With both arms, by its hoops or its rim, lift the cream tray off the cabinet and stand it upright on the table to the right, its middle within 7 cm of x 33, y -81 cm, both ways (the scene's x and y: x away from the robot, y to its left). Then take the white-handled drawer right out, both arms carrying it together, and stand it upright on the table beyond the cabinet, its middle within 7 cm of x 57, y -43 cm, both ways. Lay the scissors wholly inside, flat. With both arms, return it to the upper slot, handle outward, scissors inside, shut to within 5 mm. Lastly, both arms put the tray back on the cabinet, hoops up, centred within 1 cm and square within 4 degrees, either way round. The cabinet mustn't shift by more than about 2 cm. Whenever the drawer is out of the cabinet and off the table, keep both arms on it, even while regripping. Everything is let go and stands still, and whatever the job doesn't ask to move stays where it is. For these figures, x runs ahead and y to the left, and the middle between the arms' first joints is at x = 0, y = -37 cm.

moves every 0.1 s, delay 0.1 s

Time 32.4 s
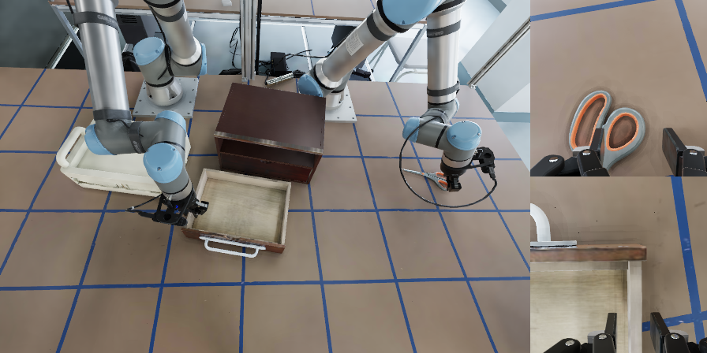C560 R449695326500600501401500516031 L685695362550586500488507401054

L481499534499498496500
L480504538499498495500
L479508538499499495500
L484515529499499496496
L490520520
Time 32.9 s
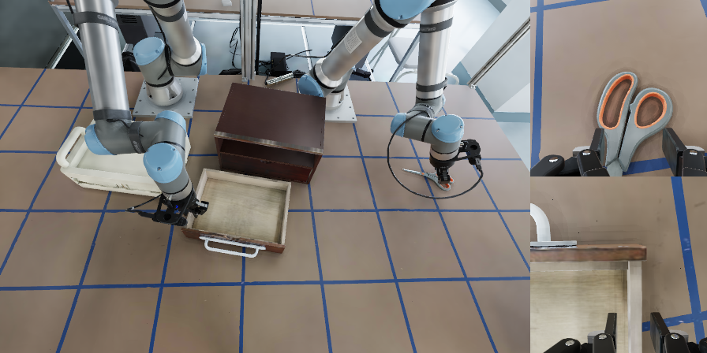C560 R449695326500600501401500516031 L679697371553585500489507401054

L494521511500500498492
L497520506500500499492
L499515503500500500495
L500510502
L500506501
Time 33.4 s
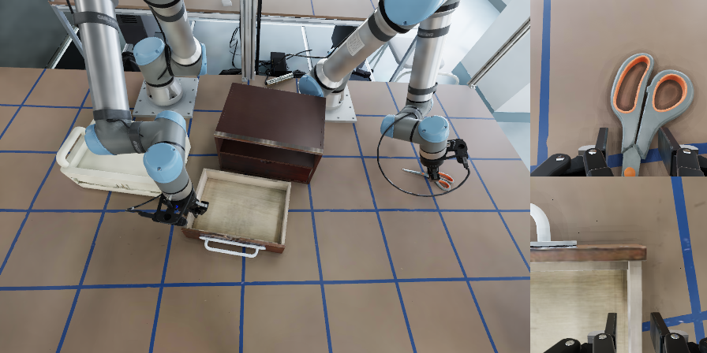C560 R449695326500600501401500516031 L677702375555584500490507401046

L500503500
L500502500500500500460
L500501500500500500460
L500501500500500500460
hold
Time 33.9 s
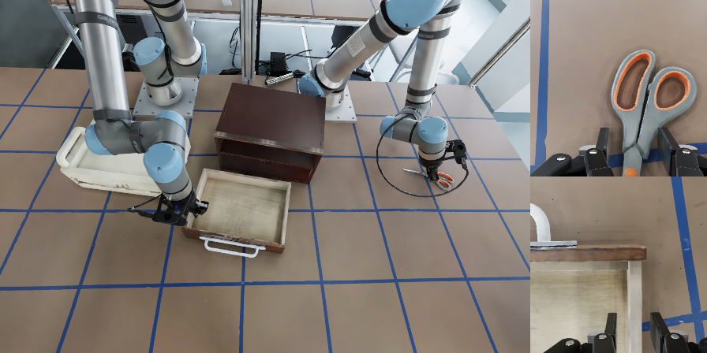C560 R449695326500600501401500516031 L677703375555584500490506401039

L500500500500500500468
L500500500500500500473
L500500500500500500473
L500493500500500500473
L499485500
L496473497
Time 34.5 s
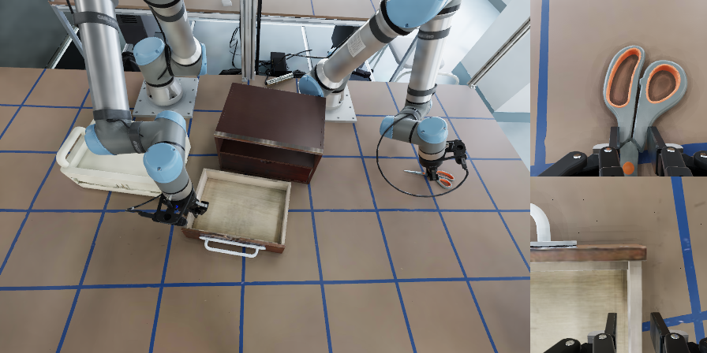C560 R449695326500600501401500516031 L677703375555584500490507401028

L492462494
L485449488
L479439484
L479442484
L480449486
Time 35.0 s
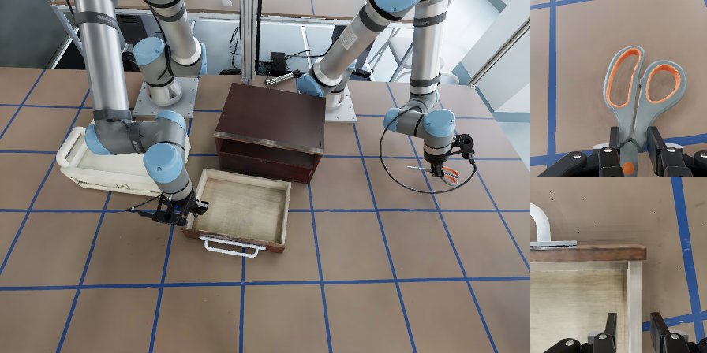C560 R449695326500600501401500516031 L674692373554584500489507401028

L486463490
L491476493
L495486496
L498492497
L499495498
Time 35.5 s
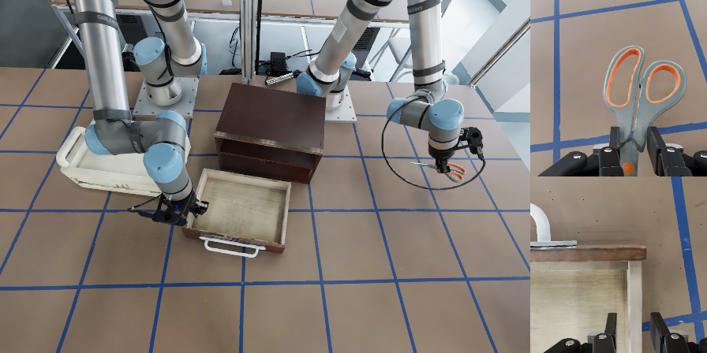C560 R449695326500600501401500516031 L670682370554584500489507401028

L500497499
hold
hold
hold
hold
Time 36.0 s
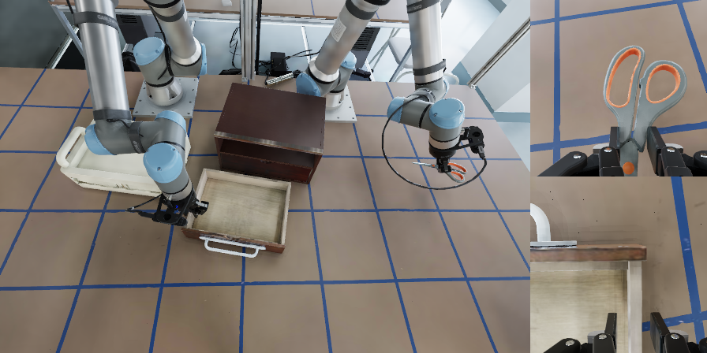C560 R449695326500600501401500516031 L670681370555584500490506401028

hold
L492501496500498500490
L484501491
L463501479500494500490
L444501469500491500490
L426500459500488500490
L413500452500486500490
L405500448499485499490
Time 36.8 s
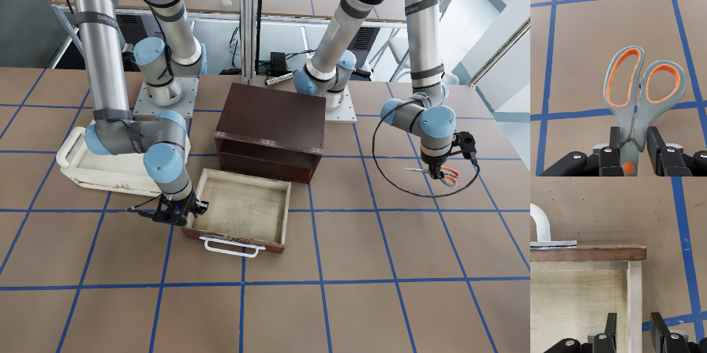C560 R449695326500600501401500516031 L658681363555584503497506400028

L401499446499485499490
L399499446499485499490
L398499445499485499490
L398499445499485499490
L397499445500484499490
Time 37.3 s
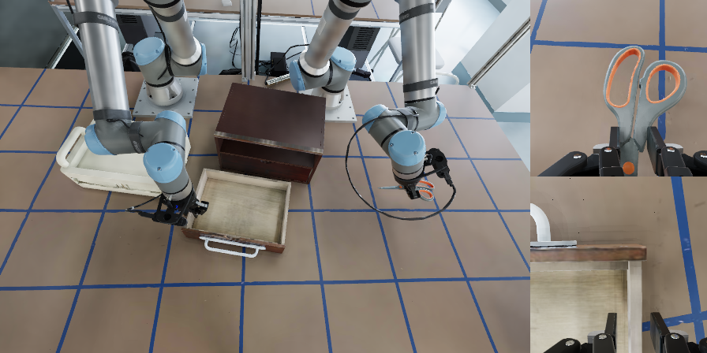C560 R449695326500600501401500516031 L629681346554584511512505401028

L396499446500484499490
L396499448500484499490
L393499454499483499490
L390500460499483499490
L387500470499482500490
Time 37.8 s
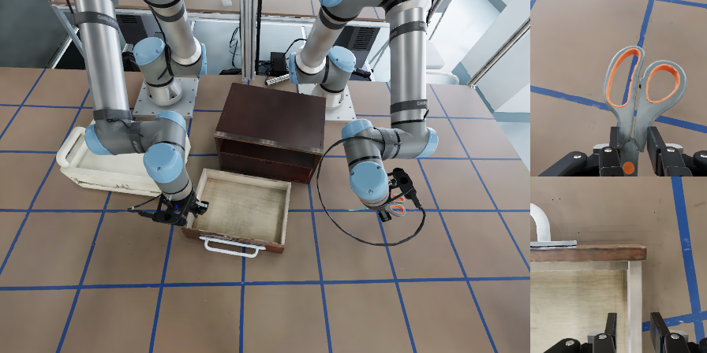C560 R449695326500600501401500516031 L598680329552583519529504404028

L385500479499482500490
L384499491499481500490
L383499501499480499490
L383499510500480499490
L384499515500480499490
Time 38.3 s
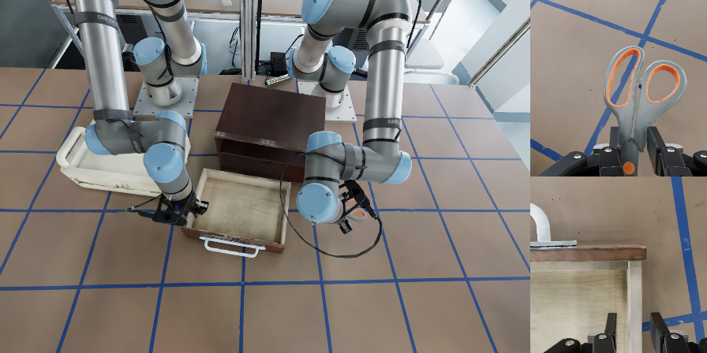C560 R449695326500600501401500516031 L564680323548584527547502412027

L384499519500480499490
L384499520499480499490
L385500521499480499490
L386500521499480499490
L396506519499482499490
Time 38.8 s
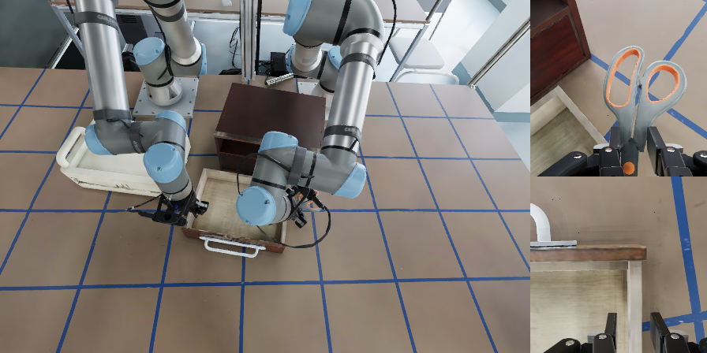C560 R449695326500600501401500516031 L530680327542584536564501423027

L407512518500484500490
L431531514500488500490
L453548510500492500490
L472553507500495500490
L485552504
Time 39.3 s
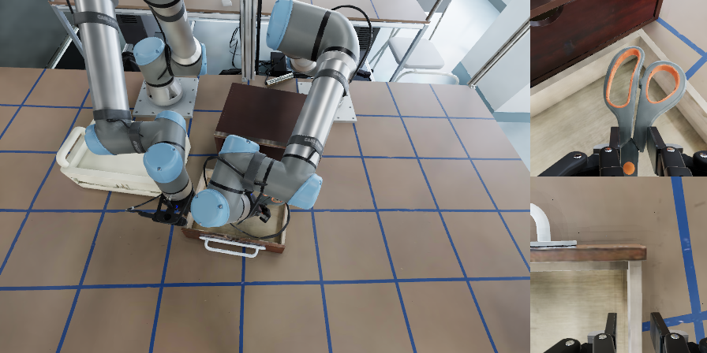C560 R449695326500600501401500516031 L505686332536584541575500434027

L493543503
L497535503
L498524502
L499515502
L499509502501500500517
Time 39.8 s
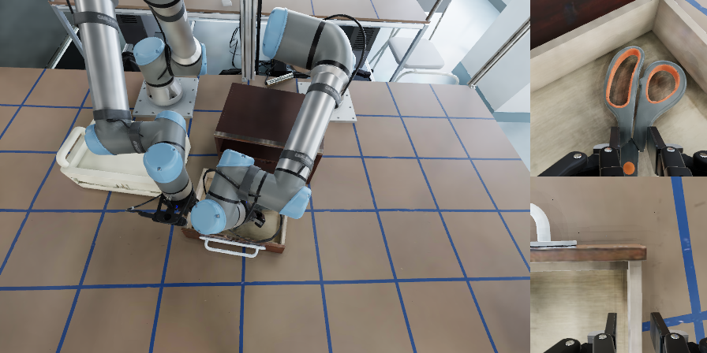C560 R449695326500600501401500516031 L502698332535584541576500435027

L499505502501500500517
L499503502501500500517
L499502502501500500517
L499501502501500500514
L500501501
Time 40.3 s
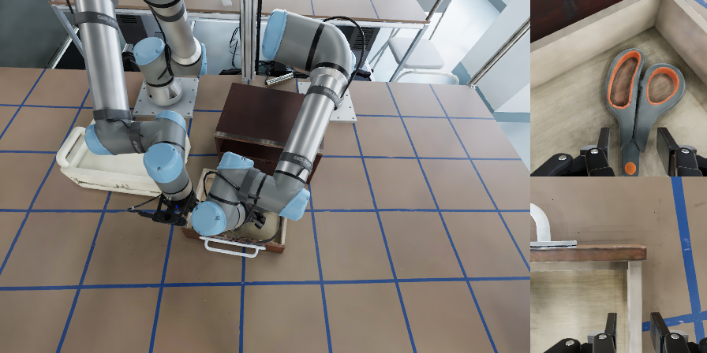C560 R449695326500600501401500516031 L502700332535584542576500435044

hold
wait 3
L500491499
L500483499
L501465499500503501500
L502449498500506502500
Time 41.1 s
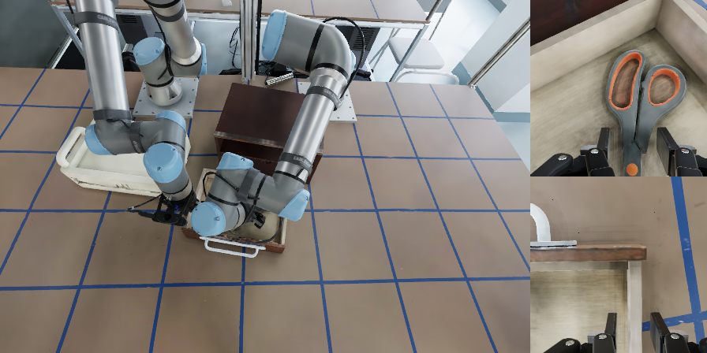C560 R449695326500600501401500516031 L502699333535583542576501435044

L506447495501517505500
L510452492503527507500
L512463490504535509500
L514472489505540511500
L515481489505543512500
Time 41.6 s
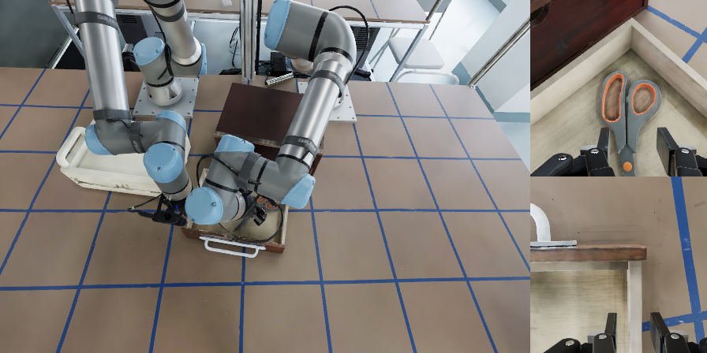C560 R449695326500600501401500516031 L504685331538585537562506422044

L515486489505544512500
L515491488505544512500
L515493488505544512500
L515495488506546513500
L516497487506548513500
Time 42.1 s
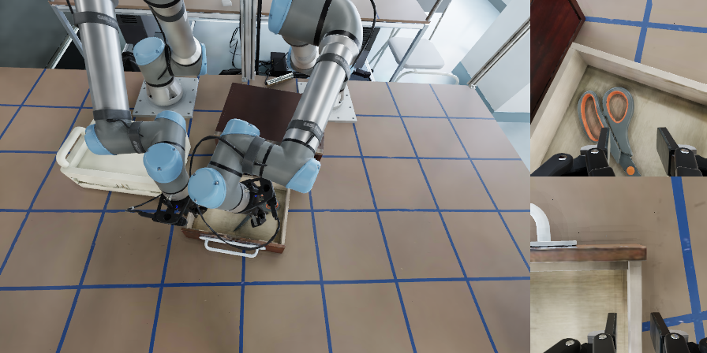C560 R449695326500600501401500516031 L508682328541588524519517403044

L518497486506551514500
L518498486506553515500
L519498485506555515500
L519498485507556515500
L519498486507556515500
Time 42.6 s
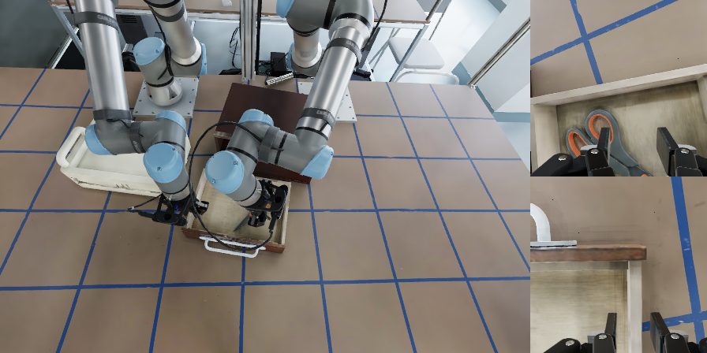C560 R449695326500600501401500516031 L513681323536593509465522409044

L519498486507557516500
L519498486507557516500
L518498486506557516500
L518498486506557516500
L518498486506557516500
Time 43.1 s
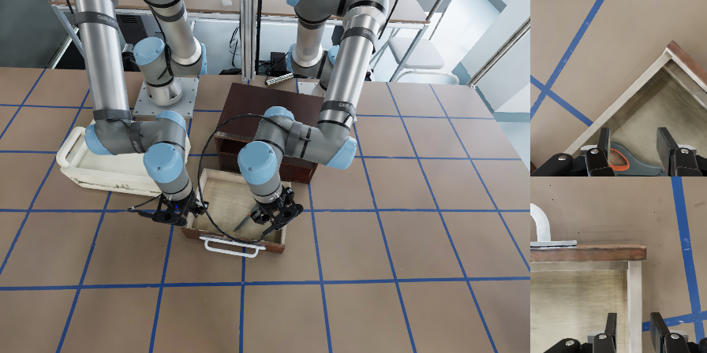C560 R449695326500600501401500516031 L518681319521598500417518447044

L518498487506554515500
L517498487506552515500
L514498489505543512500
L512498491504535510500
L508498494502524507500
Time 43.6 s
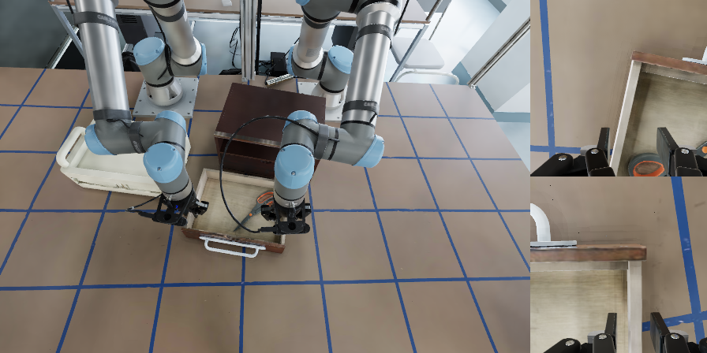C560 R449695326500600501401500516031 L523681315505600499400505500044

L505498497501515504500
L503498498500508503500
L502498499500504501500
L501498499
hold
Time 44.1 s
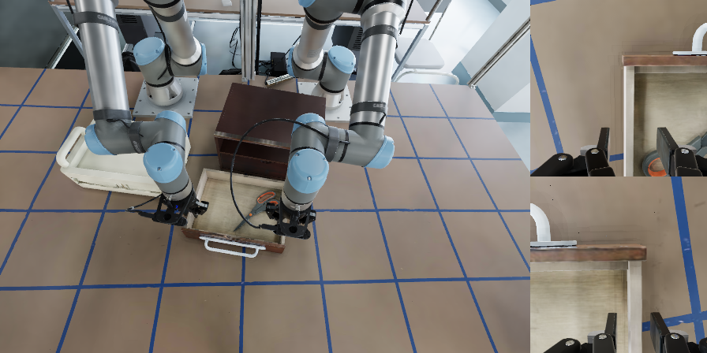C560 R449695326500600501401500516031 L525681314500600500401500516044

hold
hold
L500505499
L500512499
R500500501 L500522498500499500492
R500501501 L500531498500499500492
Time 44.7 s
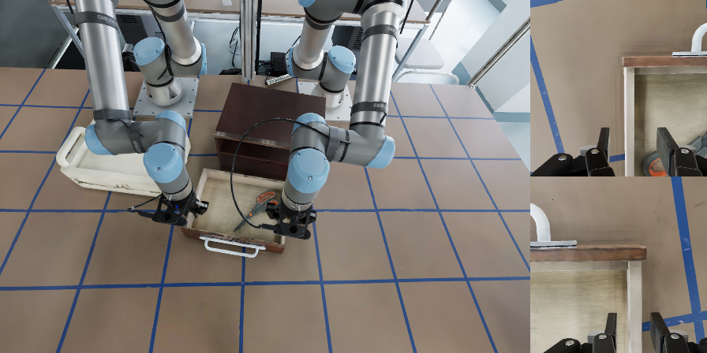C560 R449695326500600501401500516031 L525681314500600500401500517044

L500536498500499500486
R500502501 L500538499500499500486
R500501501500500500495 L500535500501500500488
R500501501500500500495 L500532501501500500490
R500501501500500500495 L500524501501500500495
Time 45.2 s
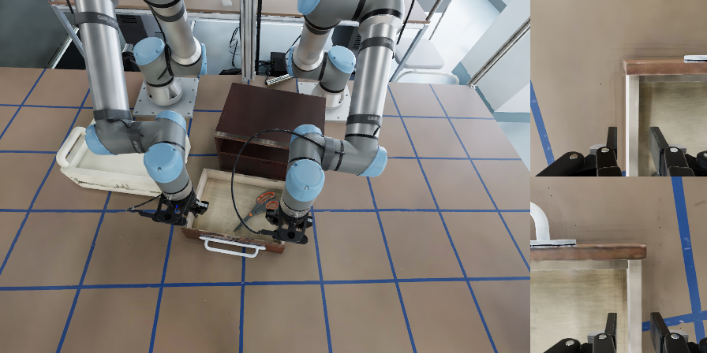C560 R449696326500600501401500516031 L525690313500600500401500517031

L500517501
L500511501
L500507501
R501500500500500500474 L500505501500500500474
R501500499500500500474 L500503501500500500474
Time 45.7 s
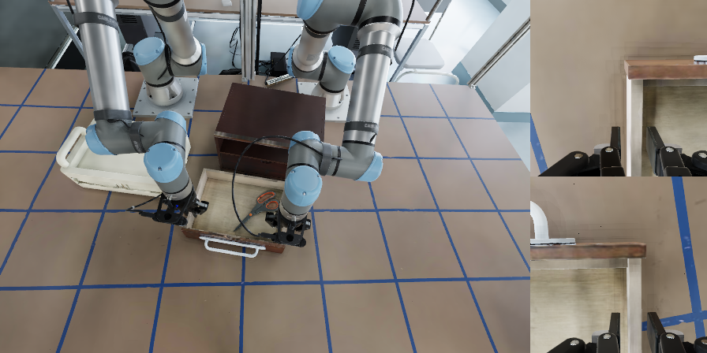C560 R449696326500600501401500516026 L525695313500600500401500517026

R501500499500500500474 L500501501500500500474
hold
R500500499500500500487 L500499500500500500487
R500500499500500500490 L500498500500500500490
R500500500500500500490 L500499500500500500490
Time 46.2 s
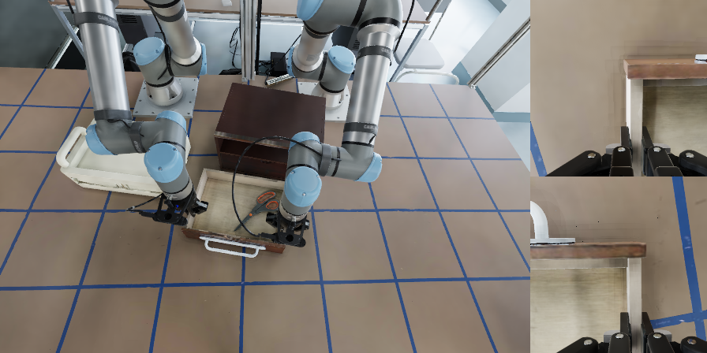C560 R449696326500600501401500516010 L525696313500600500401500517010

R500500500500500500490 L500499500500500500490
hold
R500492500 L500490500
R500484500 L500482500
R503469501 L503467500
R506456501 L506455499
R513442503 L513442500
R520432504 L519432502
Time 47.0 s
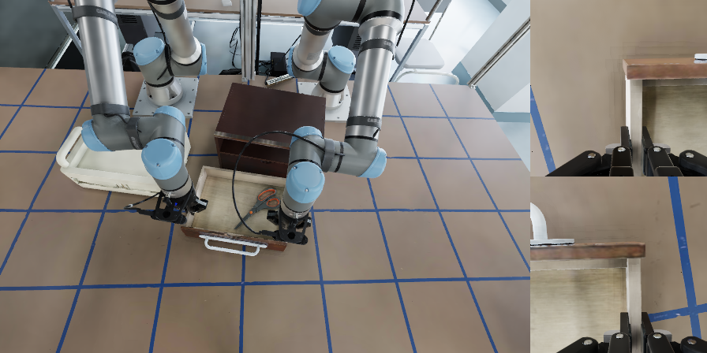C560 R450690326500600501401500516010 L526690314500600501401500517010

R529427506 L528428503
R536426508 L535426505
R538440508 L537441505
R538456509 L537456506
R528472507 L528473504
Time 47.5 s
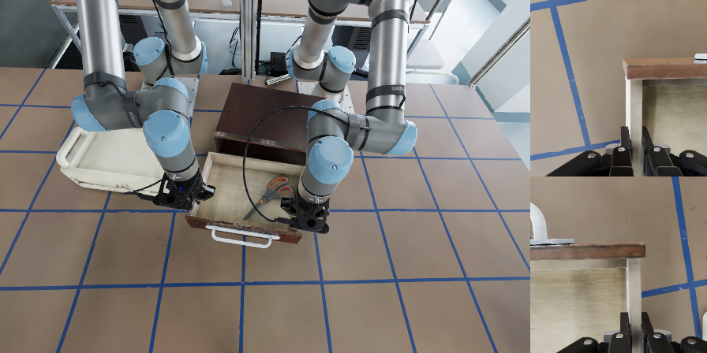C560 R458670327500600501401500516010 L534670315500600501401500517010

R519484505 L518484502
R510491503 L510492501
R505495502 L505496500
R502497501 L502498500
R500498501
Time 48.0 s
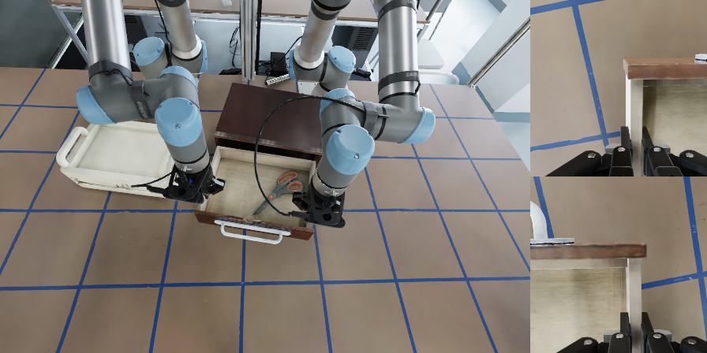C560 R464665329500600501401499516010 L540665316500600500401500516010

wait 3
R498501499
R498501499
R498501499
R498501499
R498501499
R498502499
R499502501 L499500502
R499502504 L499500504
R500502511 L501500511
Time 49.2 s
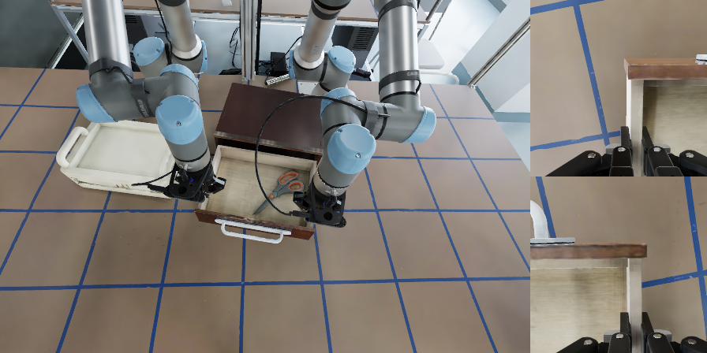C560 R465664329500600501401499516010 L540665316500600500401500516010

R501502518 L502500518
R503502524 L503500525
R503502529 L504500530
R504502536 L505501536
R505503540 L505501540
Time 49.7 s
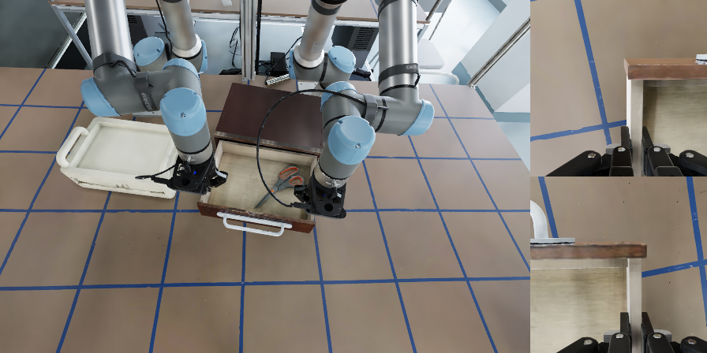C560 R466664335500600501401499516010 L541665322500600500401500516010

R506503547 L506501547
R507503552 L507501552
R508503556 L508501556
R508503558 L508502558
R508504557 L508502557
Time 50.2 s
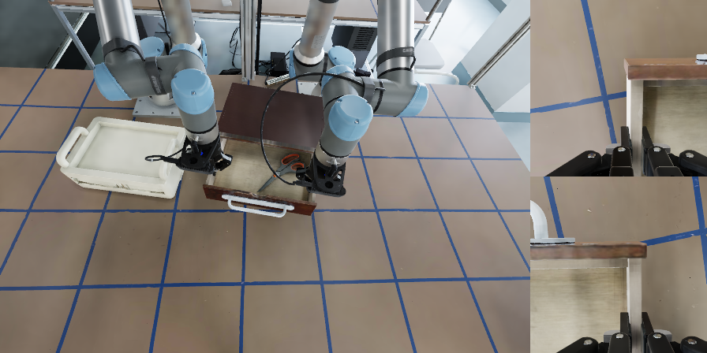C560 R468664349499600501401499516010 L544665336500600500401500516010

R507504555 L508502555
R506504548 L507502548
R505504541 L505502542
R504504531 L504502531
R502504522 L502502522
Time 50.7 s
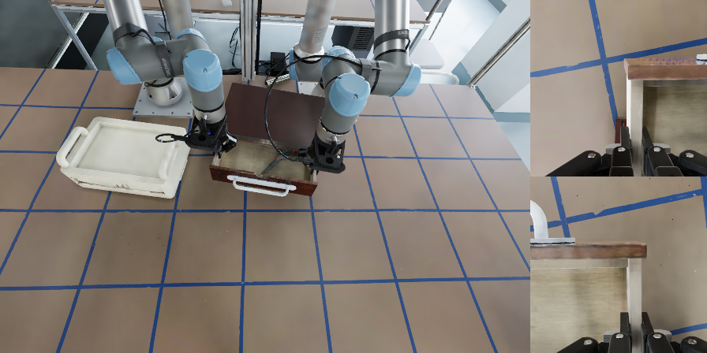C560 R470665365500600501401499516010 L546665352500600500401500516010

R501504514 L501502514
R500503508 L500501508
R499503504500500499516 L499501504500500500516
R499503502500500499516 L499501502500500500516
R499503501500500499516 L499500501500500500516
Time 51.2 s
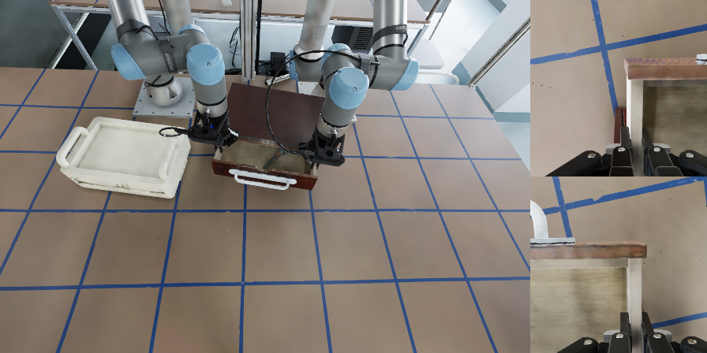C560 R471665369500600501401499516010 L547666357500600500401500516010

R499503500500500500516 L499500500500500500516
R497503500500500500509 L499500500500500500510
R497503500
R497502500
R498501499
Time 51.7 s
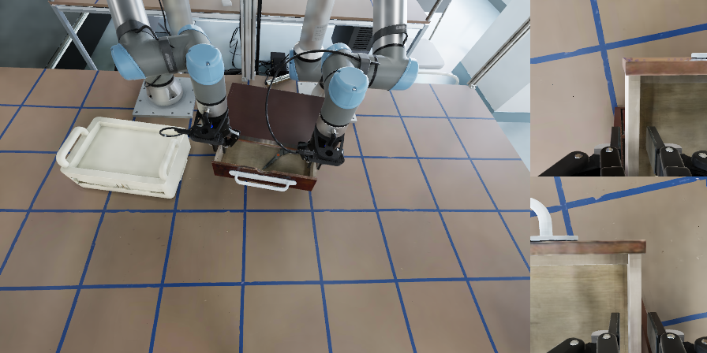C560 R471666370500600500401500516026 L547666357500600500401500516026

hold
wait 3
R501490500 L500491500
R501481500 L500481500
R501468497501500500500 L499468497501500500500
R501457494503500500500 L498457494502500500500
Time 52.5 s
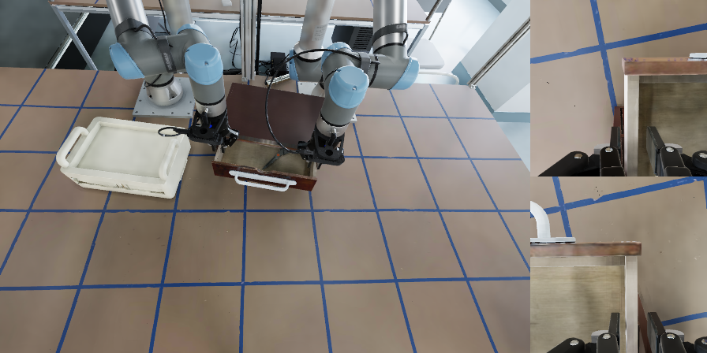C560 R471664369500600501401500516026 L546664357500600501401500516027

R501464477510500498492 L492463478510500498491
R501473461518500497492 L486472463518500497491
R502485443526500496484 L480484447526500496483
R502494431532500495484 L476493436532500495483
R502510437533500494486 L478510442533500494486
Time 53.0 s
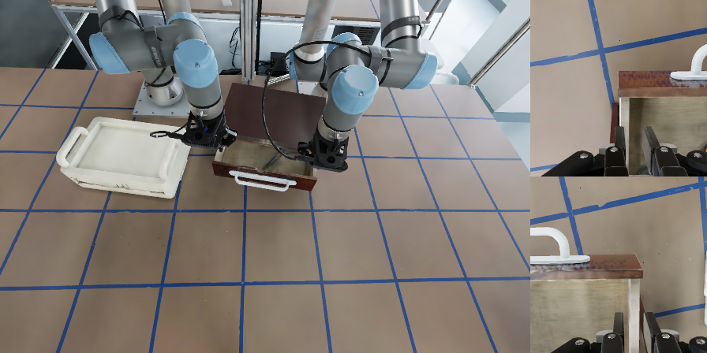C560 R471655361502599513401500516019 L544654349502599513401500516019

R501525447533500494488 L481525451533500494488
R501536469529500494493 L488536472529500495493
R502542487526500495494 L494542490526500495495
R503534506521500496500 L499533507520500496500
R504524518516500497500 L503523519516500497500
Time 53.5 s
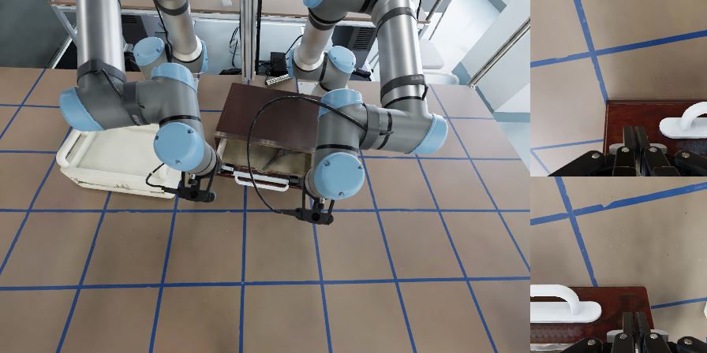C560 R472661347507590544401500516006 L539661336507590544401500516005

R506515531511500498500 L505513532511500498500
R507508541508500499500 L507507541508500499500
R509505550506500499500 L509504550505500499500
R510501555504500500500 L510501554504500499496
R510500556503501500496 L510500555503500499514
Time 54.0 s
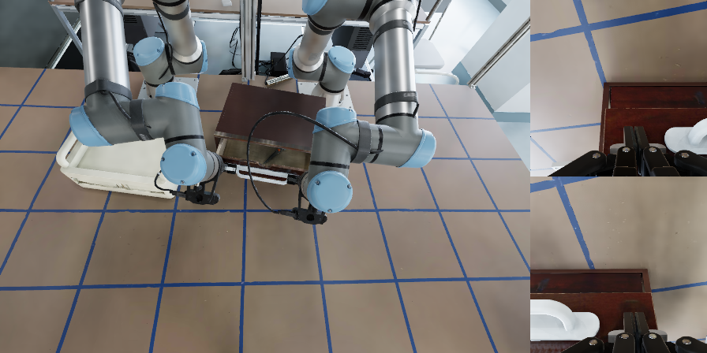C560 R473666357509583554401500516004 L540666345509583554401500516005

R510500556503501500514 L510500556
R509500548 L509499548
R507500540 L508499539
R506500530 L506499530501500500491
R505500524500500500491 L505500524501500500486
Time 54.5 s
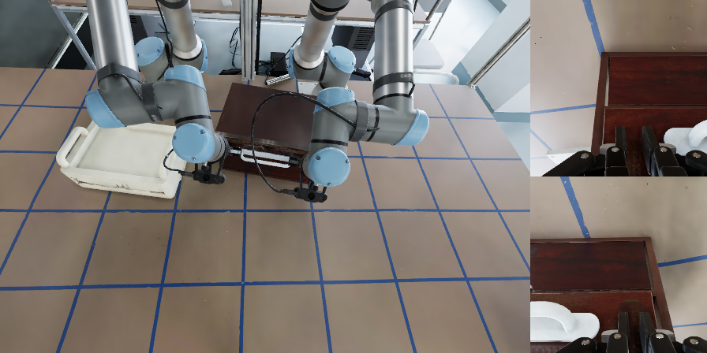C560 R476666371509582557401500517016 L542666360510582556401500516019

R503500516500500500486 L504500516500500500486
R502500511500500500486 L503500510500500500486
R502500506500500500486 L502499506
R501500504 L502499503
R501500502 L501499502
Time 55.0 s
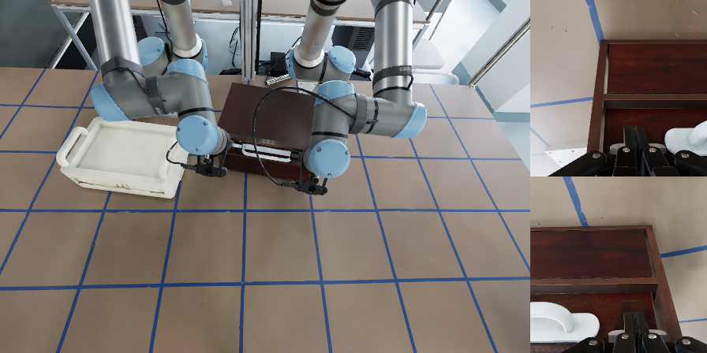C560 R476666376509582557401500517004 L543666365509582556401500516005

R501500502
hold
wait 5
R499497492499500500496 L499498493499500500496
R497494484497500500514 L498495487497500501514
R491486471494500501500 L494488474494500501500
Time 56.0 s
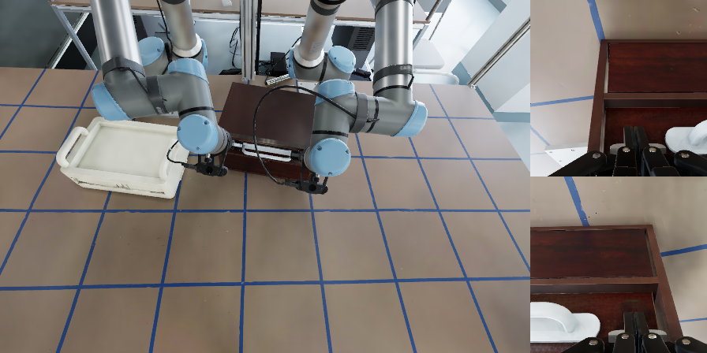C560 R477666376509582556401500517004 L543666365510582556401500516005

R485481460491500501500 L489483462492500502500
R471475465490499502514 L478477465490500502513
R459470473490499502500 L467472471490500502500
R441464485489499502508 L451466484490500502506
R427459495489499502508 L438462494490499502506
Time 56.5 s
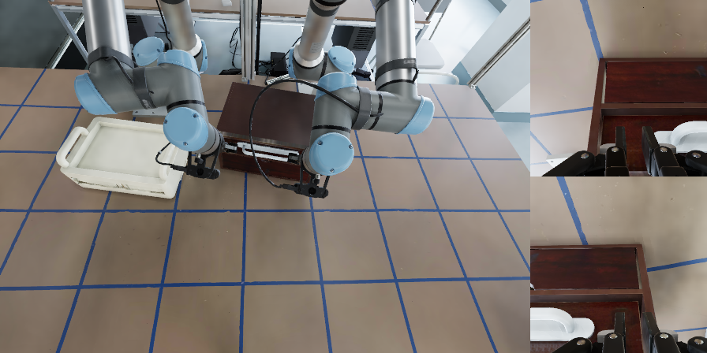C560 R471660368508586550401500516017 L539660357508586550401500516017

R414462502489499502520 L425462503489499502519
R406466507488499502520 L417464508488499502519
R400476509488499502519 L410472511488499502520
R396485511487499502517 L406480512487499502518
R393492511487499502514 L402488513487499502515
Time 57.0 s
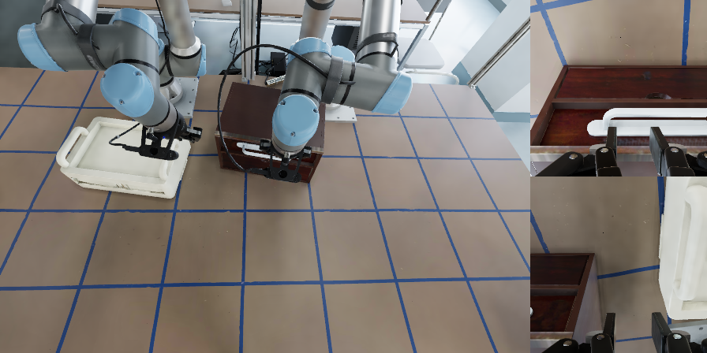C560 R446649368506592539401500515035 L517650357507592540401500516033

R391497512487499502512 L400494513487499502514
R390500512487499502512 L398498514486498502512
R390502512487499502510 L397501514487498502511
R390504513487499502511 L397503514486498502511
R390505513487498502510 L397505514487499502510
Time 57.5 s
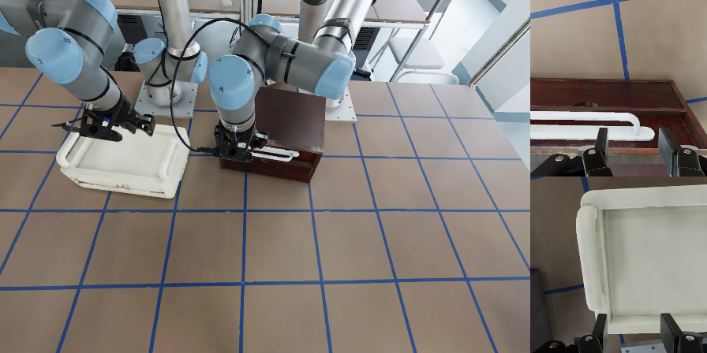C560 R414648371505596526401501514050 L488648361505596527401501514050

R390509513487498502510 L397510515487499503510
R390513513487498503509 L398514515487499503509
R391520513488499503509 L399521514487499503510
R392525513488499503508 L400526514487499502509
R396530512488499503508 L406531513487499502508
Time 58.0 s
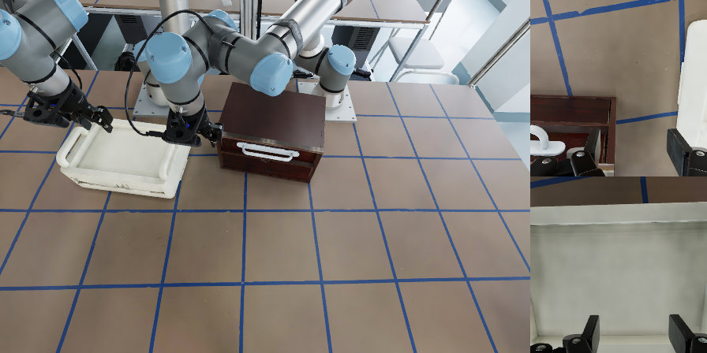C560 R381651374503599513401501513061 L458651365502599513401500513061

R401533512489499502507 L411533513488499502507
R418529510491499502505 L427529511490499502500
R435525509493499501500 L443524509492499501500
R457517506495500501500 L462517506495499501500
R474511504 L477510504
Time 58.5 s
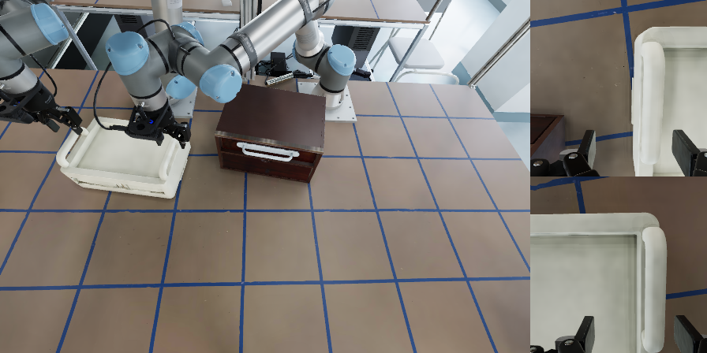C560 R354660377501600502401500512069 L434660368501600502401500512069

R485506502 L487506502
R492503501 L493503501
R495502501 L495502500
R498501501 L497501500
R499501500 L498501500
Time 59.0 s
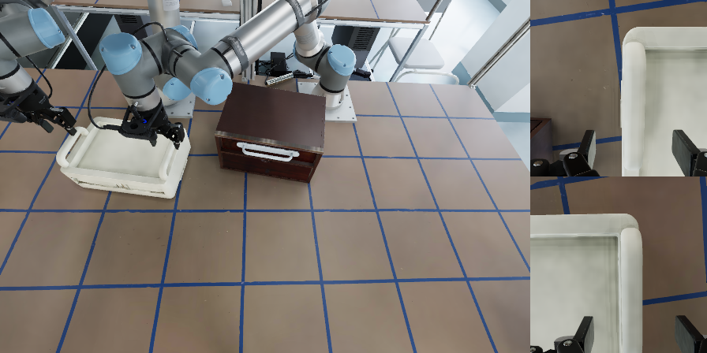C560 R349662378500600500401500512069 L430662368500600500401500511069

hold
hold
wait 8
R500507505 L501507505
R501514509 L501515509
R501527513500500500487 L501526513500500500487
